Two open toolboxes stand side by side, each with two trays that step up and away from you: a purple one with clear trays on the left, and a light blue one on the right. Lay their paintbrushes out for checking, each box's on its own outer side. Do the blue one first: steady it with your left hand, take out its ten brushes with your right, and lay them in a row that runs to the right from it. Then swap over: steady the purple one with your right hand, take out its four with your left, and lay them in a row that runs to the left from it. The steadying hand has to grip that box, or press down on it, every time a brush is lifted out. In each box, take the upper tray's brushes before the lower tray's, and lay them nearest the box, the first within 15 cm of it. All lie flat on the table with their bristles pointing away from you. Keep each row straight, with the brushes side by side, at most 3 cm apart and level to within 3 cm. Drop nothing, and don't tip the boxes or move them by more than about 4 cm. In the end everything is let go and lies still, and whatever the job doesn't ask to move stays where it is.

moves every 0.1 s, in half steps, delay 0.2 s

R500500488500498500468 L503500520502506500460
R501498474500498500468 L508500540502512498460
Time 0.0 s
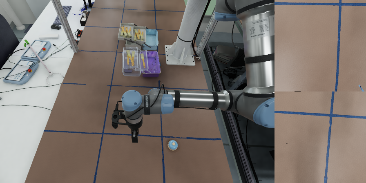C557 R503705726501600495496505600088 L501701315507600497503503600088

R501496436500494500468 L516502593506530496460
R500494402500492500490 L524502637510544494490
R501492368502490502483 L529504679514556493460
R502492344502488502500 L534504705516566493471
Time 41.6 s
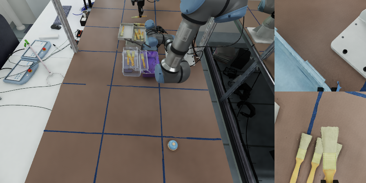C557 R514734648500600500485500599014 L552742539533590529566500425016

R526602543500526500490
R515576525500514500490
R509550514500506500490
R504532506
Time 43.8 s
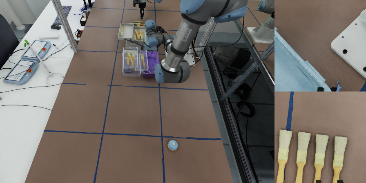C557 R514734648499600500485500599029 L552742539533590529566500425016

R401382334502406504500
R395406324502404504500
R391426318502404504500
R388452312504404504500
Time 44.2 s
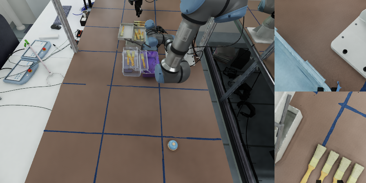C557 R504721631498600501454498589029 L552742539533590529566500425016

R384476311504406504500
R384492307504406504500
R384502305504408504500
R386506306506410504500
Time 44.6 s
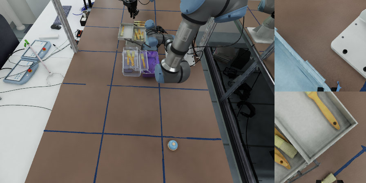C557 R489714606495600500420496560029 L552742539533590529566500425016

R388508308506412504500
R405508340506426502500
R425506369504438502500
R450504412504458502500
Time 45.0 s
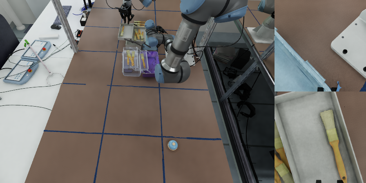C557 R475715583494600500404494527029 L552742539533590529566500425016

R470502447502474500500
R485500471500486500500
R491500486500494500500
R496500494
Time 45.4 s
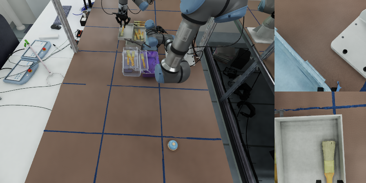C557 R469716573493600501401493510029 L552742539533590529566500425016

hold
hold
hold
hold
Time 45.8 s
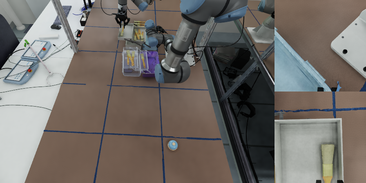C557 R468716572493600500401493509029 L552742539533590529566500425016

hold
R500516500
R498534500
R496554500
R496568502
R496564504
R498554504
R498538504
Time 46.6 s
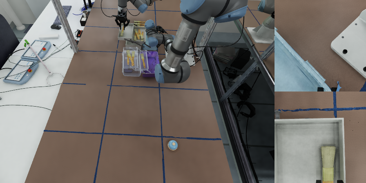C557 R468721572493600500401493509029 L552742539533590529566500425016

R500528502
R502518502500498496500
R504512502500498492500
R506508502500498488500
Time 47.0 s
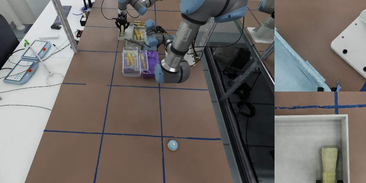C557 R468726572493600500401493509029 L552742539533590529566500425016

R506504502499500486500
R502500502502500488500
R500500502502500492500
R500500502500500496472
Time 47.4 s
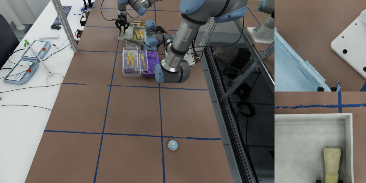C557 R469727572498600500400498508029 L552742539533590529566500425016

R498500502500500498472
R498500502500500500472
hold
R498486502500500500480
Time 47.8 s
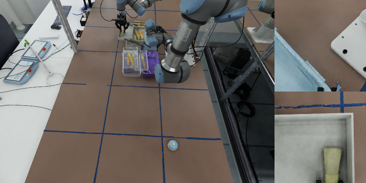C557 R469727572500600500400500508021 L552742539533590529566500425016

R498472502500500500480
R500448506500500500480
R500428508
R503428518
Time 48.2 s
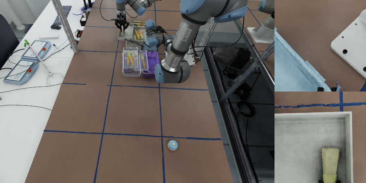C557 R468726572500600500400500508021 L552742539533590529566500425016

R503432526
R503452522
R503470518
R502484512
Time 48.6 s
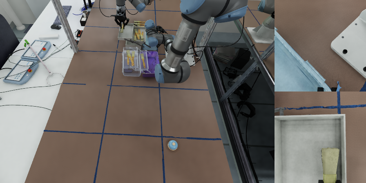C557 R468717574500600500400500508021 L552742539533590529566500425016

R502492506
R502496504
hold
hold
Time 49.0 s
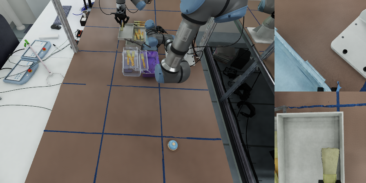C557 R468715576500600500400500508021 L552742539533590529566500425016

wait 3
R507500516500508500490
R515500533500516500490
R535496579500536500490
R555492618500554500490
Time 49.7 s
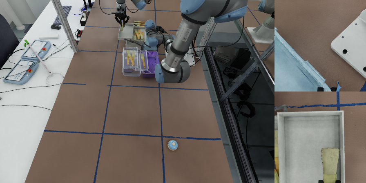C557 R469715577500600500400500509021 L552742539533590529566500425016

R572490653500568500490
R583486677500578500490
R590488691500584500490
R592490696500588500490
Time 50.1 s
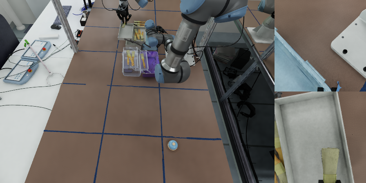C557 R475715589500600500404500528021 L552742539533590529566500425016

R594504698500590500490
R594516698500592500490
R594538694500592500490
R592554692500594500490
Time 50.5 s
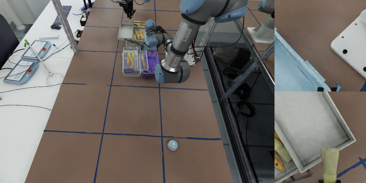C557 R485714613500600500420500560021 L552742539533590529566500425016

R590576687500592500490
R587590683500592500490
R585602679500592500490
R583612677500590500490
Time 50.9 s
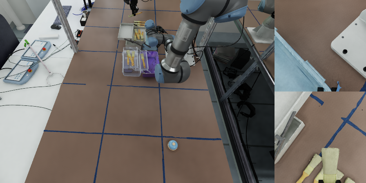C557 R498722638500600500453500588021 L552742539533590529566500425016

R579620661500584500490
R572624647500576500490
R555622610500556500490
R537620577500538500490
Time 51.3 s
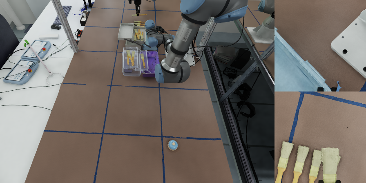C557 R506733657500600500484500599021 L552742539533590529566500425016

R524596545500522500490
R513572525500512500490
R507548514
R502530506
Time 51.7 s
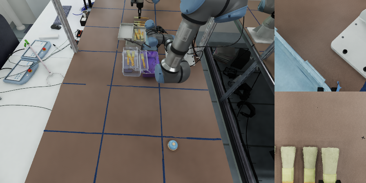C557 R511747667500600500503500600021 L552742539533590529566500425016

R500518502500502500514
R500512500500500500511
R500508498500500500511
R500504498500500500511
